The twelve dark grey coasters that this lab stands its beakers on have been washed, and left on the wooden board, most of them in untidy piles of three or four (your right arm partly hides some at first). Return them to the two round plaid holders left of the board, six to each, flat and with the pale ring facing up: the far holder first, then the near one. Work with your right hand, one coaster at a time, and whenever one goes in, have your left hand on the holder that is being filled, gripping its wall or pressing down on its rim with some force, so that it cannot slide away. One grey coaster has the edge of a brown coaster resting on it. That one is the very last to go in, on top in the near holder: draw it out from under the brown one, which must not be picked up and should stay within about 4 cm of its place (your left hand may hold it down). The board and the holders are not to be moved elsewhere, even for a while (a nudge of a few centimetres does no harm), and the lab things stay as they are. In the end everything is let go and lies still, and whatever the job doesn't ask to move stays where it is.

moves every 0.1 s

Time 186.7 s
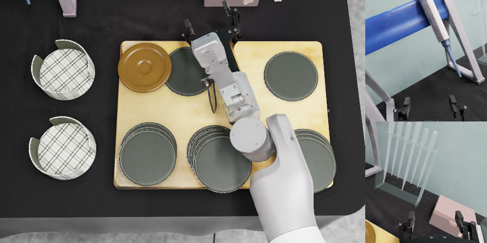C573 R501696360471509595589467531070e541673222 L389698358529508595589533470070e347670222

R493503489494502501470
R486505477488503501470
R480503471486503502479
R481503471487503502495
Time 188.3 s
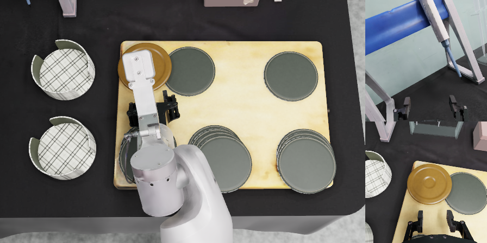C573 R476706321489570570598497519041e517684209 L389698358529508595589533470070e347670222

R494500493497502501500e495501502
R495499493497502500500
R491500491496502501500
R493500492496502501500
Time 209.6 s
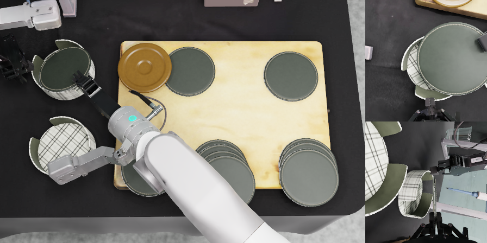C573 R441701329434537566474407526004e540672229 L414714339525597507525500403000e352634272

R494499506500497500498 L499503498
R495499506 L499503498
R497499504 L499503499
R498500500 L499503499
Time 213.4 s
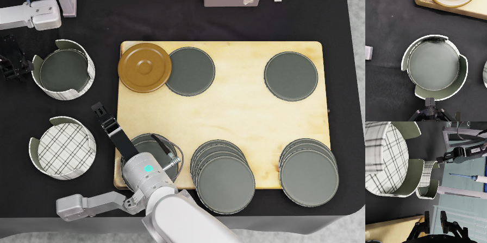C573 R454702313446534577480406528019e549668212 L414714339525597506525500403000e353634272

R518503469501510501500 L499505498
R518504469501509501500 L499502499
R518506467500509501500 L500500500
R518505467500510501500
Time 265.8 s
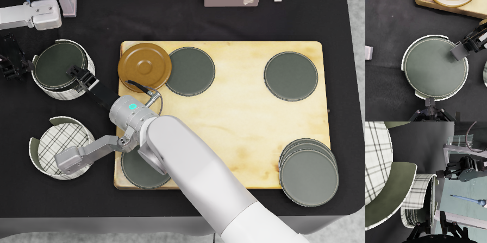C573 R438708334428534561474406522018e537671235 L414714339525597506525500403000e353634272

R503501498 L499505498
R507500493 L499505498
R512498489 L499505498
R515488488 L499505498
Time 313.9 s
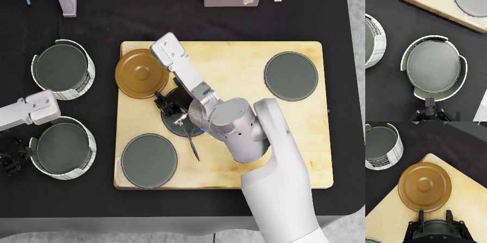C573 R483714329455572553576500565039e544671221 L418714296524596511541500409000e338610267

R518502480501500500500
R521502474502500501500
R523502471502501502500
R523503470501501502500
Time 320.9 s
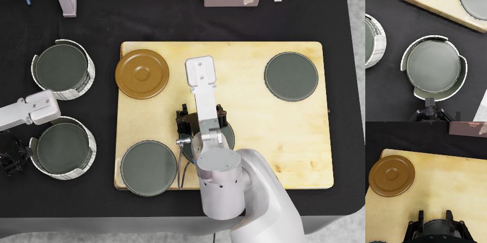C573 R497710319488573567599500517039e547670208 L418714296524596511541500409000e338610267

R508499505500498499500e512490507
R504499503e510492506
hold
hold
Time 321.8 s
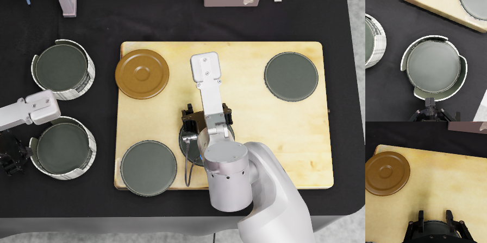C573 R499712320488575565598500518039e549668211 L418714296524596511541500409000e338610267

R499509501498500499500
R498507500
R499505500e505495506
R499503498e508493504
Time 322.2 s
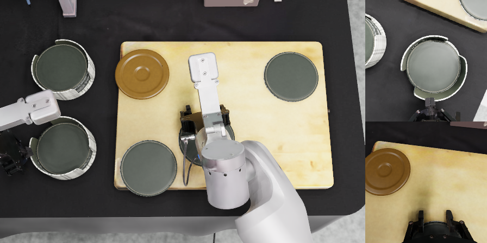C573 R499715320488576564598500518039e550668212 L418714296524596511541500409000e338610267

R502501496
R501501490
R501501484
R502501475
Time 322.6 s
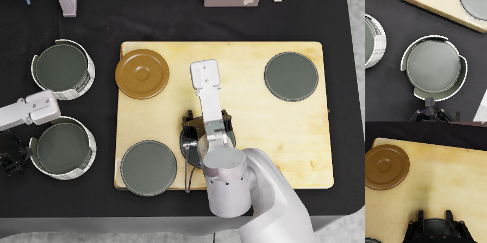C573 R500714316489576564598499518039e552665209 L418714296524596511541500409000e338610267

R502502468
R502503467
R501503469
R501497481500500500500
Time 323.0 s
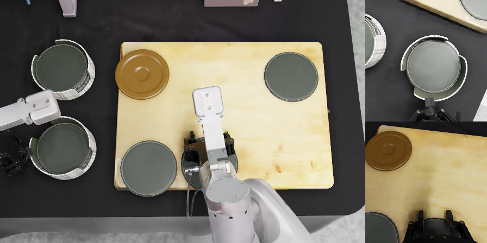C573 R500714306489576564598499518039e556661201 L418714296524596511541500409000e338610267

R499491492502500501500
R508491510502501501500
R518494521501503500500
R526496529500505499500
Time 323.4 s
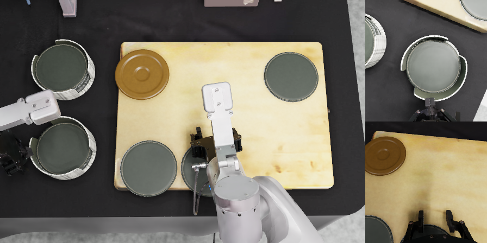C573 R505712309490575565599500515039e557660202 L418714296524596511541500409000e338610267

R525497529500504500500
R524496529500504500500
R526497528500505500500
R525496529500505500500
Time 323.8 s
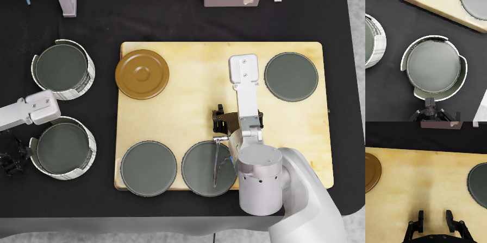C573 R515712320494575565600500510039e557661208 L418714296524596511541500409000e338610267

R524497529500504500500
R523496529500504500500
R524498528500504500500
R523498528500504500500
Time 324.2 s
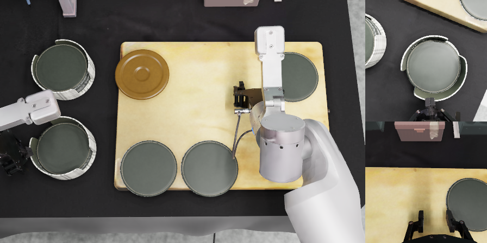C573 R525711331498576566600500504039e556661215 L418714296524596511541500409000e338610267

R523498528499504500500
R522498528499504500500
R523497528500504500500e500494522
R520498525500504501500e500493521
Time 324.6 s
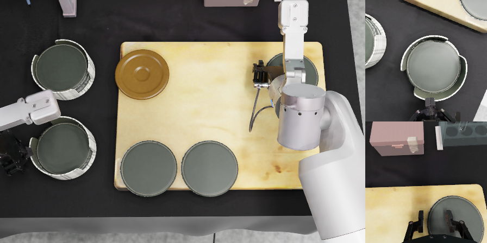C573 R534710342501576565600500498039e555660223 L418714296524596511541500409000e338610267

R519497522500503500500
R515498518500503500500
R507499510
R504500507
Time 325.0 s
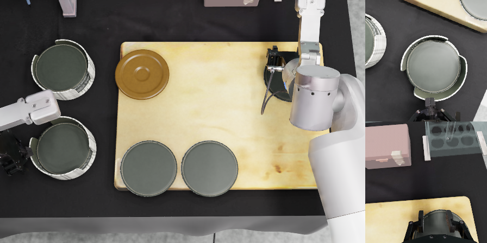C573 R540709348504576565600500495039e555659228 L418714296524596511541500409000e338610267

R505501508499501500500
R507500508
R504500507e502495507
R503500506e503494506
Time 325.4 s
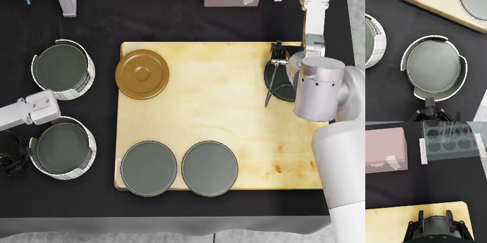C573 R542709350504577564600500494039e555658231 L418714296524596511541500409000e338610267

R505500506500501500500
R505499506
R504500505
R501500503
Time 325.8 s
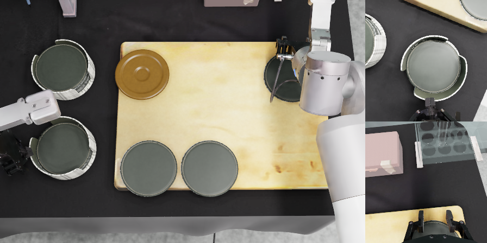C573 R545709352505577564600500493039e555657232 L418714296524596511541500409000e338610267

hold
R498501501
R498501500
hold
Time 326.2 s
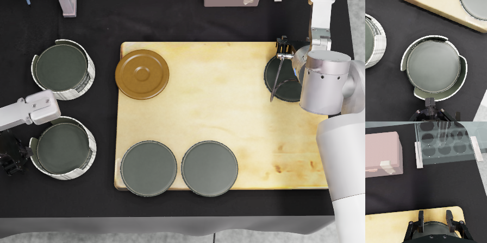C573 R545709352505577564600500493039e555657233 L418714296524596511541500409000e338610267

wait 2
R499506500
R499513499
R499515498
R500513498
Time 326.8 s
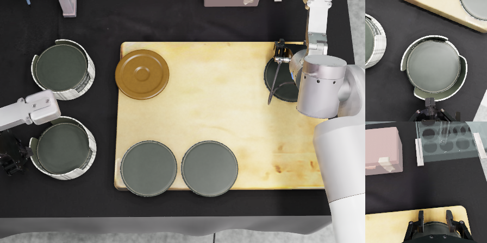C573 R544713353505576564600500493039e554658232 L418714296524596511541500409000e338610267

R501508499
R501507499
R501504497
R500503495
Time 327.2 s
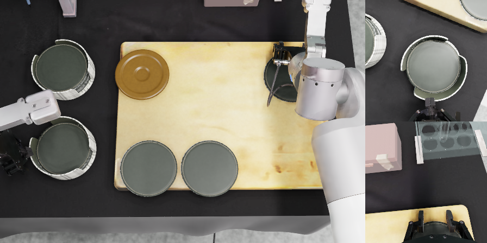C573 R544715352505576564600500493039e554658232 L418714296524596511541500409000e338610267

R500501490
R500501485
R500502475
R499503468
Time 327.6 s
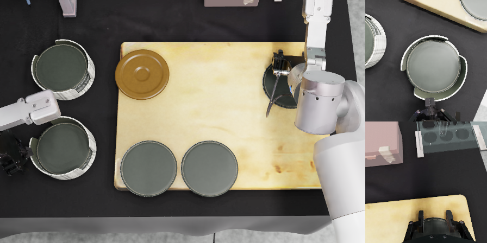C573 R543714346505576565600501492039e557657226 L418714296524596511541500409000e338610267

R499503465
R499505463
R499505461
R498505459
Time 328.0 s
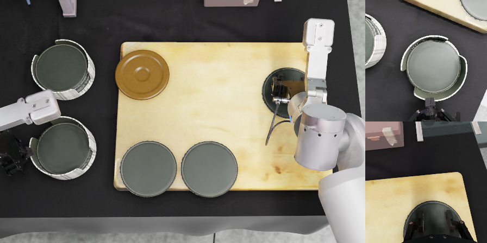C573 R543714333505575565600501492039e562654215 L418714296524596511541500409000e338610267

R498505464
R498505464499500499500
R498505461
R498505464
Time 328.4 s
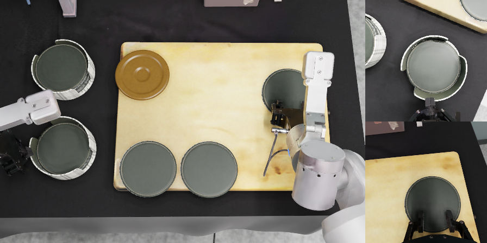C573 R542714320505575566600500491039e566647204 L418714296524596511541500409000e338610267

R498505465
R498505464
R498505465
R498502470
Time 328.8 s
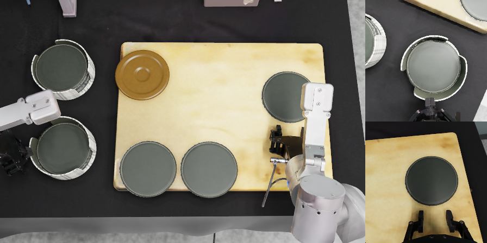C573 R541715307505576565600500492039e568639196 L418714296524596511541500409000e338610267

R499495483503499499500
R499489494507499499500
R490485494507494495481
R480484488504489491481
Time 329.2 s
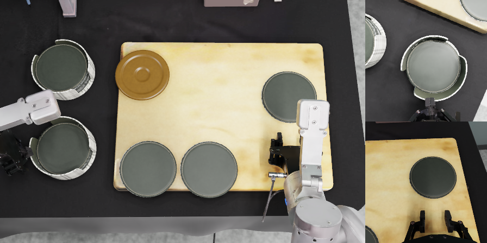C573 R539710304506570571600495497029e568636191 L418714296524596511541500409000e338610267

R473488485504486488486
R473493485504485487500
R471499483503485487500
R471500484504485487500
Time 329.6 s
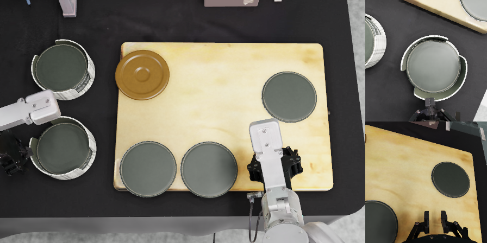C573 R529707299504564577595475516021e570631192 L418714296524596511541500409000e338610267

R471501484504485487500
R472503484503485487500
R471502485504486486500
R471501485505486486500
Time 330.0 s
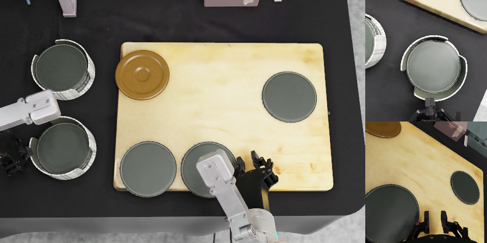C573 R518707293501558581583454532021e571630196 L418714296524596511541500409000e338610267

R470500485505486486500
R472501485505487486500
R472501485505488486500
R472500486505489486500
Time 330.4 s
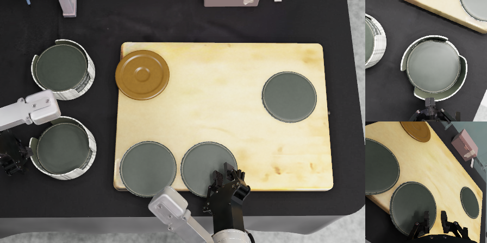C573 R507707288497552585563435542021e569636195 L418714296524596511541500409000e338610267

R472500486506489486500
R472501485506488486500
R473503485505489486500
R474503485505489485500
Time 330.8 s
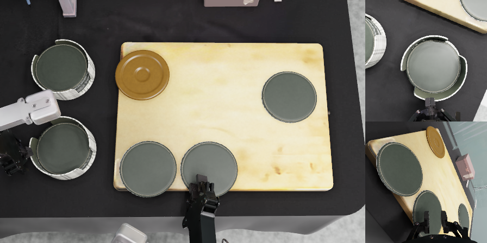C573 R496707282493545589540419544021e566644194 L418714296524596511541500409000e338610267

R473503485506490485500
R474504485506490484500
R475506486506491485500
R479506489505492488500
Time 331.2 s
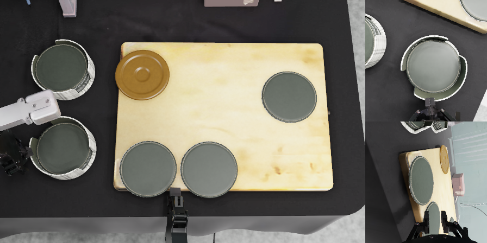C573 R486708277490539592515410540021e562652195 L418714296524596511541500409000e338610267

R483507491504494491500
R487507494503495492500e492511497
R490508495502496494500e492509494
R495508495501498495500
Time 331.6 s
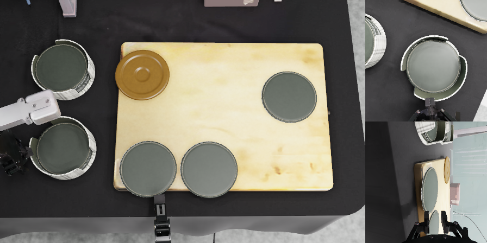C573 R480710275488536593503407537021e558656195 L418714296524596511541500409000e338610267

R496507496501499495500
R495506497502499496500
R495505497502498497500
R496505497502498496500
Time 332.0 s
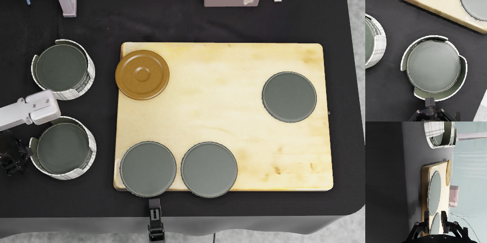C573 R478712273487534593498406534021e557658195 L418714296524596511541500409000e338610267

R497504498501498497500e495503490
R498503499e496502489
R502503499
R502501500
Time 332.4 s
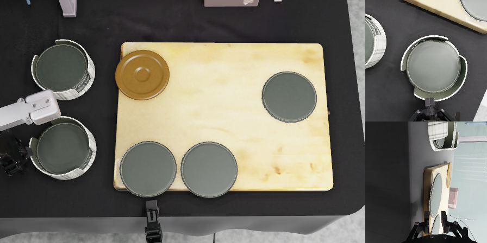C573 R477712273487534593496406534021e556659193 L418714296524596511541500409000e338610267

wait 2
R500505505
R498510510
R497508516
R497504518e492509499
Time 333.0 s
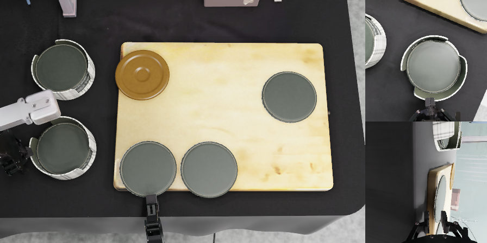C573 R476715277486535593495406534021e554661194 L418714296524596511541500409000e338610267

R498500515e493506496
R500500510
R500495505
R500489504
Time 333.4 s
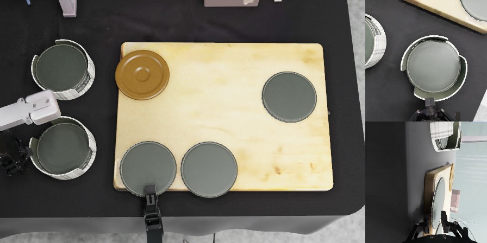C573 R476715280487535593495406534021e553662193 L418714296524596511541500409000e338610267

R500483504e501498495
R499481504e500498493
R499485504500501500480
R499488504500501500480
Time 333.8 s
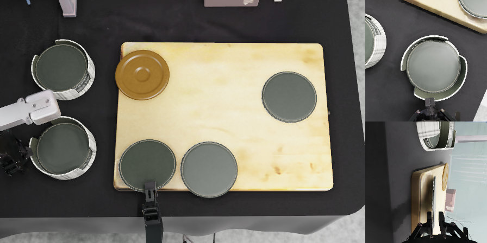C573 R476709282488535593494406534008e553661192 L418714296524596511541500409000e338610267

R498487505501500501489
R498484504e500498494
R490484506500493500500e506493499
R482486507499486501500
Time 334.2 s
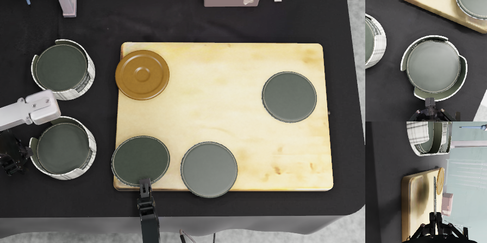C573 R473705283481535591493406535004e555660192 L418714296524596511541500409000e338610267

R480487510500483500498
R480489511501483499498
R479490511501482500498
R480491511501482500498
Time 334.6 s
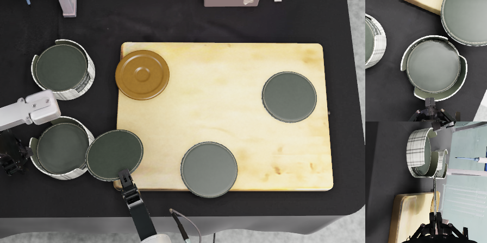C573 R464702287458536583484407533004e560655200 L418714296524596511541500409000e338610267

R481492511501483499498
R480493511501483499498
R481495511501482499498
R482496512501483499498
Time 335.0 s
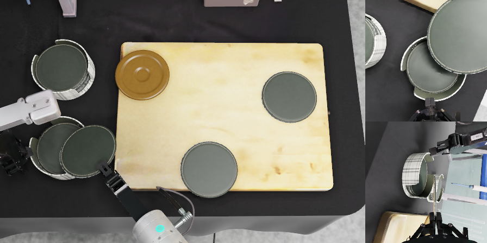C573 R455700289438537569476407528004e562653207 L418714296524596511541500409000e338610267

R484497512501485499498
R486497511501487499498
R488498509501489500498
R494498507501495500498
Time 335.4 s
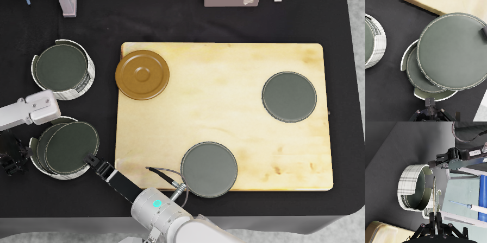C573 R449700292427537557471407523004e561654213 L418714296524596511541500409000e338610267

R495499506500496500498
R493500504500495500498
R493501505501495500498
R493501504500494500498
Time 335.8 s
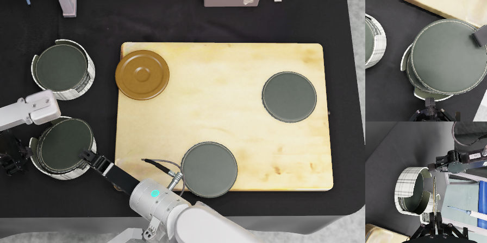C573 R447701294423537552469407521004e560656215 L418714296524596511541500409000e338610267

R493502503500494500498
R494501504500495500498
R496501502500497500498
R498500502
